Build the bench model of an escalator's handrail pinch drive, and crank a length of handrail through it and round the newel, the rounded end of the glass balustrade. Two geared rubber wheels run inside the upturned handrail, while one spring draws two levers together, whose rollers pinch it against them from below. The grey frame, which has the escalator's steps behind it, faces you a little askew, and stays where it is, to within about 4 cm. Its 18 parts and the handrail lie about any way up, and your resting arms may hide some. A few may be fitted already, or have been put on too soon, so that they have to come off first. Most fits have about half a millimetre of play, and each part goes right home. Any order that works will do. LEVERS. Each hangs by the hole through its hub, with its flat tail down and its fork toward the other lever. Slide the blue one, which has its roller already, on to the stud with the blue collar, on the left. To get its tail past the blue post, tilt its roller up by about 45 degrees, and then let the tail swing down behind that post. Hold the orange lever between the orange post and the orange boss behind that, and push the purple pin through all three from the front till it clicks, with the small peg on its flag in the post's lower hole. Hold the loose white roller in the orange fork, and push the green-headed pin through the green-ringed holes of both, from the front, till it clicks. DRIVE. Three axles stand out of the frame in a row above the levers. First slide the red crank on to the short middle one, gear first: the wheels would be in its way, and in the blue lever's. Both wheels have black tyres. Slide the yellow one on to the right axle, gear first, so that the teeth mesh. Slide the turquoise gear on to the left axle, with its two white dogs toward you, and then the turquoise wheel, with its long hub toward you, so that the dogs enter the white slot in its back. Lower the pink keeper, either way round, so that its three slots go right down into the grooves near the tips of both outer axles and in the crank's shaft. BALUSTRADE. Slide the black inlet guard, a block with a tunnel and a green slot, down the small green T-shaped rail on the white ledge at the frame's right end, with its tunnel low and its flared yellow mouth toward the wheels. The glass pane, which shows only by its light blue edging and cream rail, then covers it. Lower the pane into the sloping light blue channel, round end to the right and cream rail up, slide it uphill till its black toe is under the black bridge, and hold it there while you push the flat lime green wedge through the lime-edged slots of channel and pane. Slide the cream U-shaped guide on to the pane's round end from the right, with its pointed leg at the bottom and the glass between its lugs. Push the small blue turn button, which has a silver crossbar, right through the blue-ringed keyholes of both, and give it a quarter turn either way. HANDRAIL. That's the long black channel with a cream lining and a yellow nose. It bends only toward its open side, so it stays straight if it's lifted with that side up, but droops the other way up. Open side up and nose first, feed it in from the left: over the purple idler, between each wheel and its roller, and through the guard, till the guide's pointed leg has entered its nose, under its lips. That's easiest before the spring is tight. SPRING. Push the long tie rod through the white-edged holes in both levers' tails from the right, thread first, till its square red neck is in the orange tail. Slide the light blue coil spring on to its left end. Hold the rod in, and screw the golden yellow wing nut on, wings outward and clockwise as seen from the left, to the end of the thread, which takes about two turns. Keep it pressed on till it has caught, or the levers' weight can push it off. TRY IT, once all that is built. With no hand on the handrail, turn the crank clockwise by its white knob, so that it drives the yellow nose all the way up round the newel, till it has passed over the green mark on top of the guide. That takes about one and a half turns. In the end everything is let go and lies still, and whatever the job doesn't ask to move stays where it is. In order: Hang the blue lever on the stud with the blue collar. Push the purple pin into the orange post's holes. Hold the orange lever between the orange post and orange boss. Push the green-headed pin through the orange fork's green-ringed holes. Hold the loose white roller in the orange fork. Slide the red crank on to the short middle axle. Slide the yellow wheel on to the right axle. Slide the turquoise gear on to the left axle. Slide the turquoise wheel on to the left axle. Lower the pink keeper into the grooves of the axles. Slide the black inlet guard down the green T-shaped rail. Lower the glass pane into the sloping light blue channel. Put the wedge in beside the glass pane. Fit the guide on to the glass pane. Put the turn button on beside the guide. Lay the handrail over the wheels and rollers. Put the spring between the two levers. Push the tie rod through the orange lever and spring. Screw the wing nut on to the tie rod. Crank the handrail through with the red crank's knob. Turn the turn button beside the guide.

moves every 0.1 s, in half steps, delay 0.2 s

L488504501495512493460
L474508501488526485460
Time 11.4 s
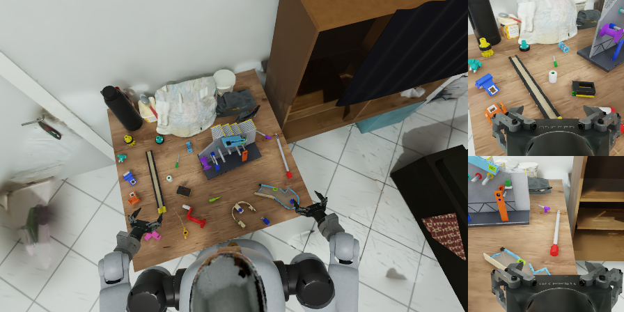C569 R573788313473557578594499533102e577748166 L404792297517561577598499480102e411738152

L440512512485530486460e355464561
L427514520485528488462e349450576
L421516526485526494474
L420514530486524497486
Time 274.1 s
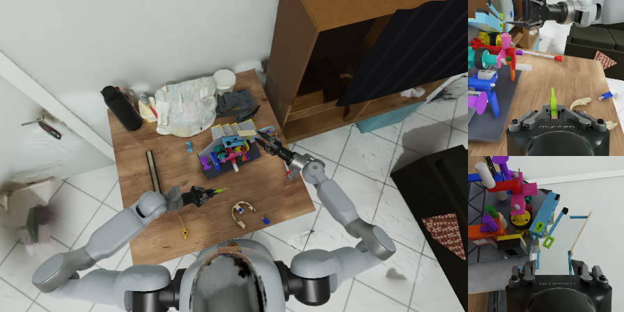C569 R519762375419494558511401505060e619746252 L479781315577557530545486412009e356724231

L559408534481476490492
L551430530481474490492e509478581
L553438528483474488491
L551448528486472484491
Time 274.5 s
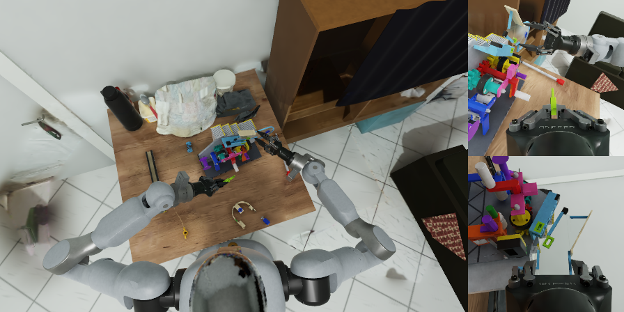C569 R519762375419494558511401505060e619746252 L490762321575556535559467426009e359728244

L549450529490472483491
L543460527490470483491e525510551
L541464527492470483492e529510551
L536476520494470483491
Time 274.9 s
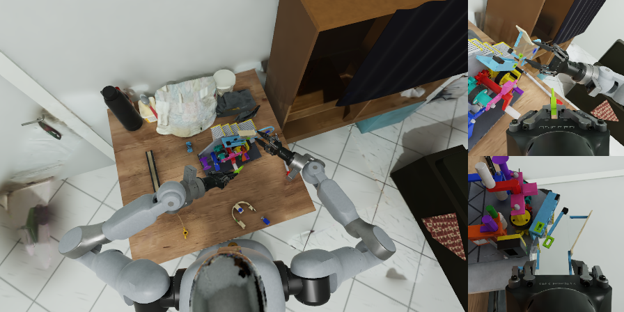C569 R519762375419494558511401505060e619746252 L500752328572552545568453444009e365733255

L538480518494468481492
L535488516494468483491
L533490516496470481491
L529496515498470482492
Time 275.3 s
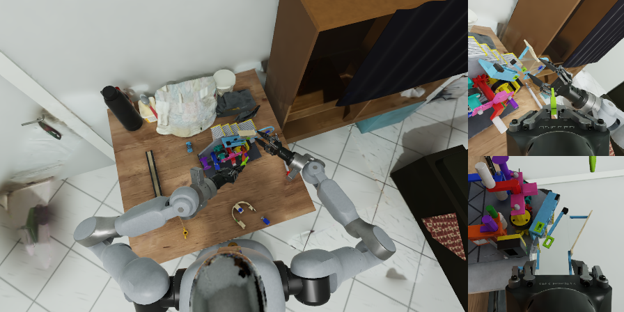C569 R519762375419494558511401505060e619746252 L507747334566546560573442464009e373739264

L527502515496468481492
L527504513498468482492
L523508514500468482491e580568505
L521516512498468484491e583568497
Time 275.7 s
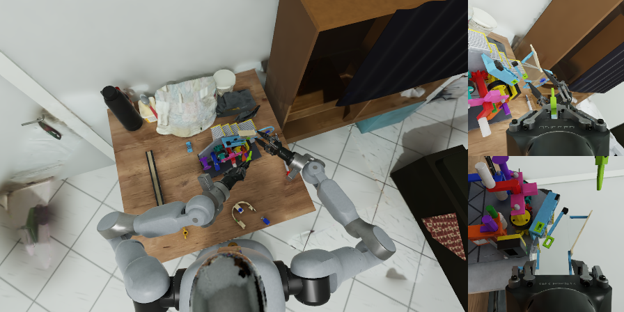C569 R519762375419494558511401505060e619746252 L512746339553537576570431484009e388753270

L519520512498468484491
L517522514500468482491
L515528514500468484491
L511534513500466484492
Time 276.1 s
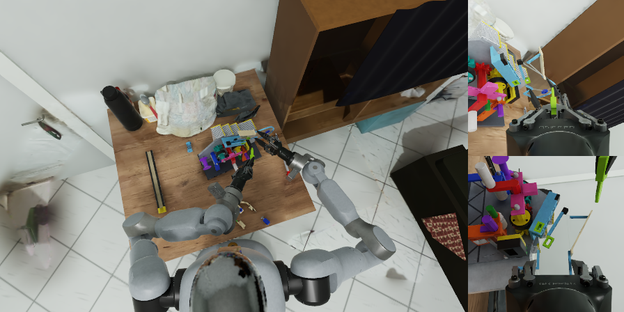C569 R519762375419494558511401505060e619746252 L515747343538530587562422500009e405765269

L510536515502466484491e593564440
L506550515501468486491e592568413
L500560516500466484492
L492558517499476490491
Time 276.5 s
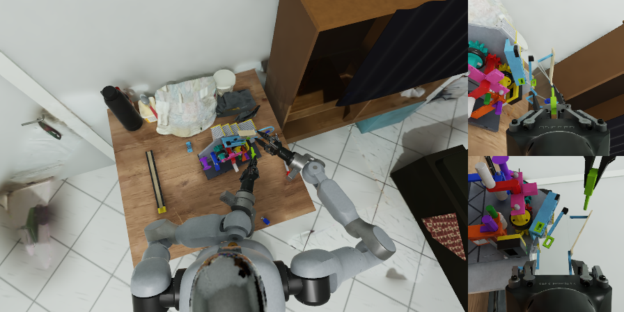C569 R519762375419494558511401505060e619746252 L517753345520524595551415511009e420775262

L493550511498490498491
L489536511
L491526509500496500491
L493522505e502506482
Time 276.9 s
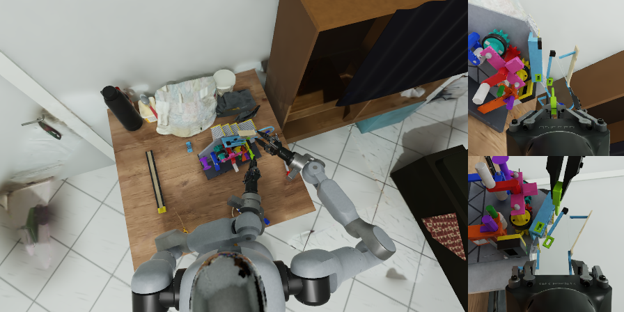C569 R519762375419494558511401505060e619746252 L516761348510524597545412517009e427780254

L495518506e502506482
L493514505500496498491
L491514505
L493514505
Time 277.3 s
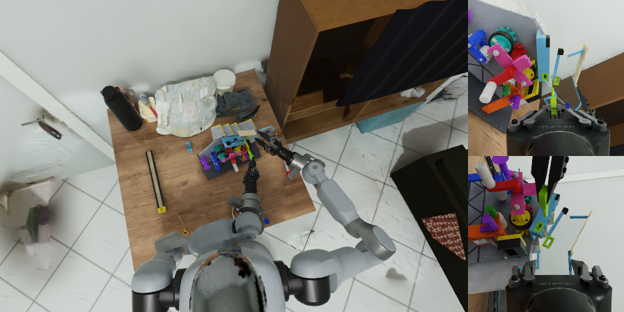C569 R519762375419494558511401505060e619746252 L515765349509524597545412517009e427780251

L493512505
L493512505
L496506504
L496504502
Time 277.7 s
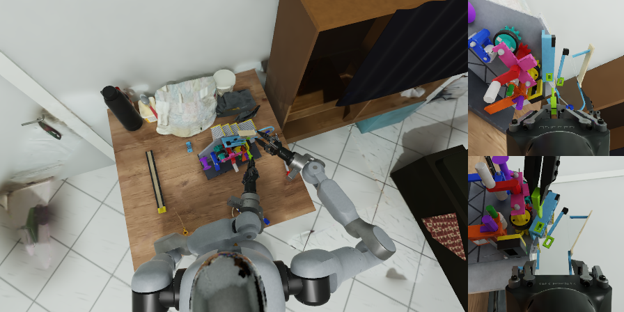C569 R519762375419494558511401505060e619746252 L514767349508523597544412518009e426781251

hold
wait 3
R498506500
R496510500
R494512499
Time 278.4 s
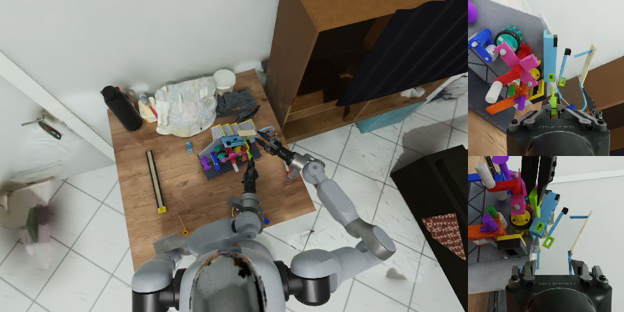C569 R519763375419494558511401505060e619747252 L514768350508523597544412518009e426781250

R494510497
R496508496
R499506494
R498506496
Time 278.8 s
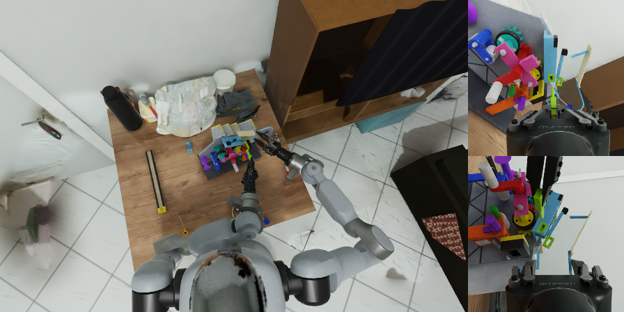C569 R518764375419494558511401505060e619747252 L514768350508523597544412518009e426781250

R496504500
R496506500
R494508497e504494504
R496510496e504492502
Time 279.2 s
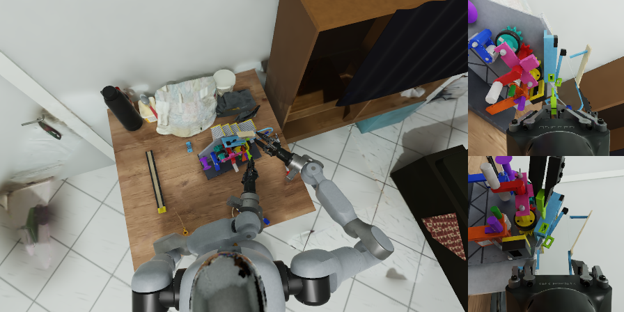C569 R518765374419494558511401505060e618748252 L514768350508523597544412518009e426781250

R496510496
R498506498
R498504498
R498504498
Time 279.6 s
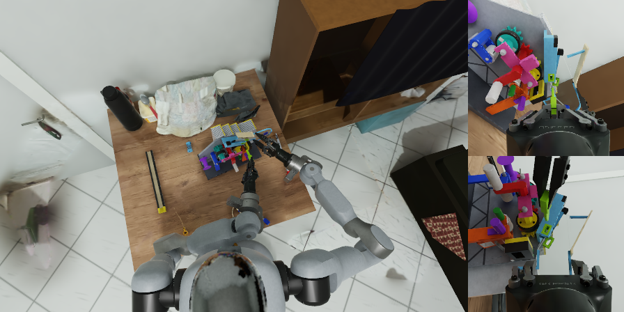C569 R517766374419494559511401505060e619747252 L514768350508523597544412518009e426781250

R498504498
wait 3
R496504498503500494490
R494504497505500487490
R492500497506500485490
R494496497508500485490
R492494497505500490490
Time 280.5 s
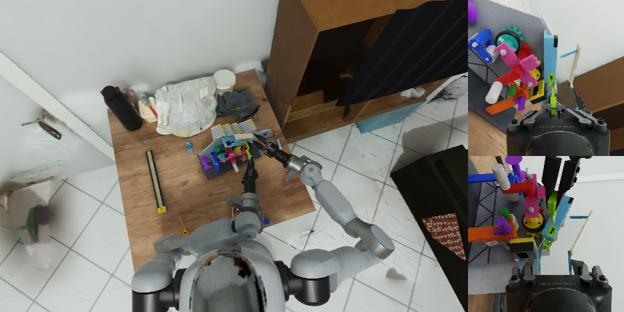C569 R516767373419498558505400503060e619747252 L514768350508523597544412518009e426781250

R490492495
R488492495
R490492495
R490494495
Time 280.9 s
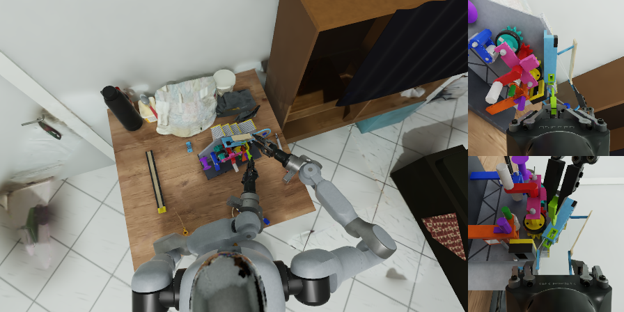C569 R515766373419501559499400500060e620745252 L514768350508523597544412518009e426781250

R490494495
R490494495
R490494495
R494496497
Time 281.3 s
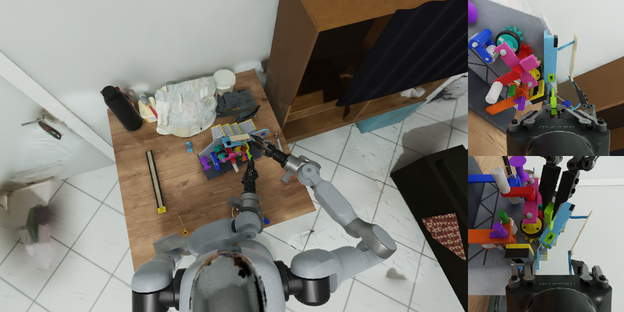C569 R513765372419501559499400500060e620745252 L514768350508523597544412518009e426781250

hold
hold
hold
L497500512500498498491
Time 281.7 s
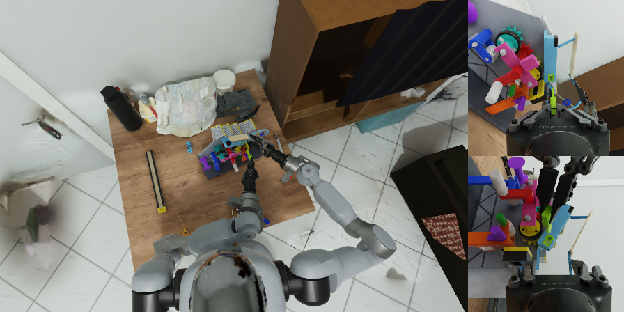C569 R512765372419501558499400500060e620745252 L514768350508523597544412518009e426781250

L492500519
L490498521e513510469
L492498517502500498491e516514460
L493506511
L493504511
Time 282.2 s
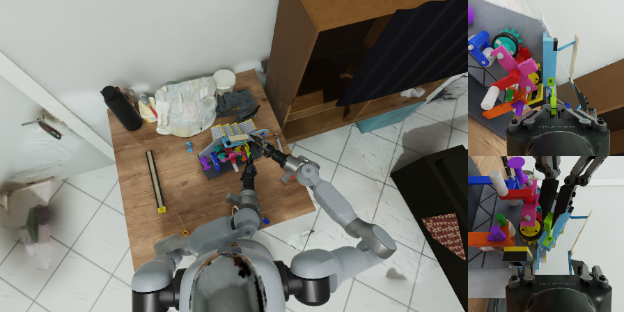C569 R512765372419501558499400500060e620745252 L512767353507523597543411517009e426781248

L495500512
L495498513500500498491e507504489
L495498512e510506483
L498502504
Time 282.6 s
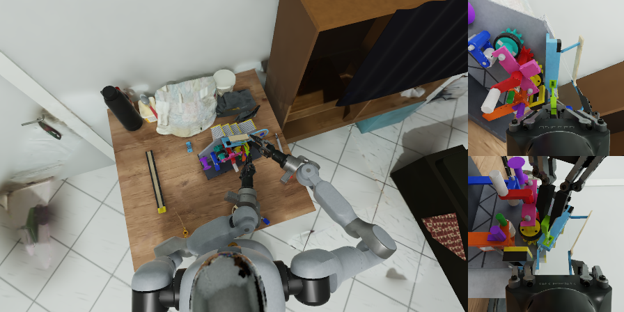C569 R512765372419501558499400500060e620745252 L511768355508523597542411518009e427782246

hold
hold
hold
hold
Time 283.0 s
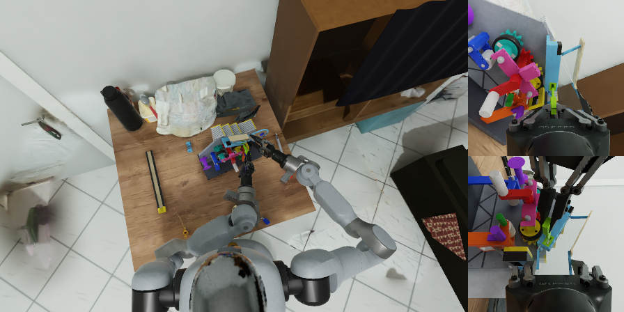C569 R512765372419501558499400500060e620745252 L511768356508523597541411518009e428783244

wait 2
L499500506
L497500512502498498491
L495498513
L495498510
L495498506
L496500504e503502490
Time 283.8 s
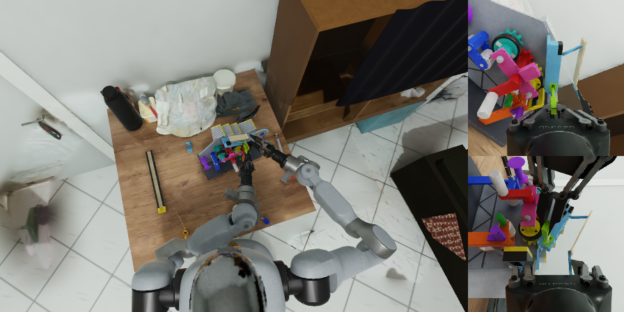C569 R512765372419501559499400500060e620745252 L510768358507522597540410517010e428783244

L498500504e505502490
L498500504
L495500508
L495500512
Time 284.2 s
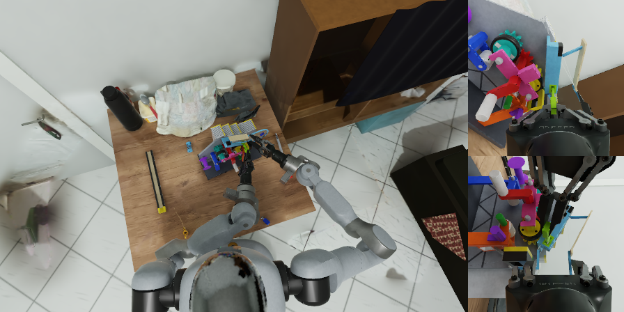C569 R512765372419501559499400500060e620745252 L510768358507522597540410517010e429783243

L493498513
L493498513
L495498508
L498500504
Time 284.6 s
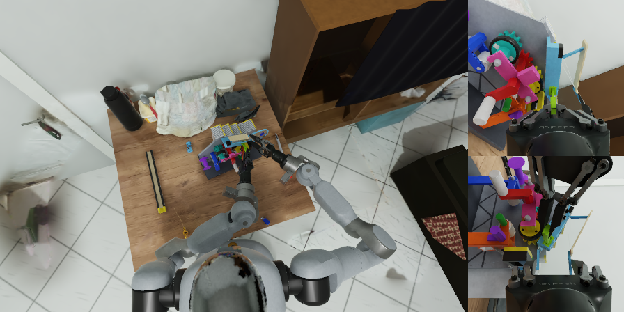C569 R512765372419501559499400500060e620745252 L509768360507522597540410517010e429783244

hold
hold
L495500508
L493500513
L492500515
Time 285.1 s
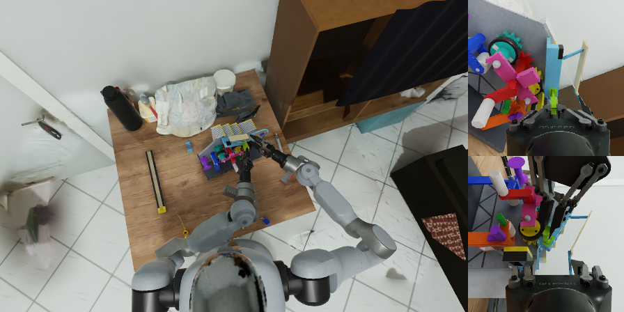C569 R512765372419501559499400500060e620745252 L509768361507522597540410517010e428783245

L495500510
L495500510
L495500510
L495500510
